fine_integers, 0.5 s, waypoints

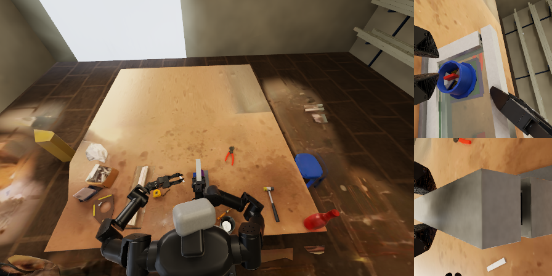R 471 -15 199, 77 1 -64, -2 100 -1, 36. L 503 113 155, 38 -88 -30, -91 -30 -30, 20. Camera -49 -51 1307, 63 -3 -78, -6 -100 -1
47144,-1543,19909,-202,22677,22,3594,50307,11307,15515,16285,-14811,14783,2023

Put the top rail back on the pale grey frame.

47144,-1543,19109,-59,22727,-90,2462,50338,11282,15500,16282,-14820,14783,2110
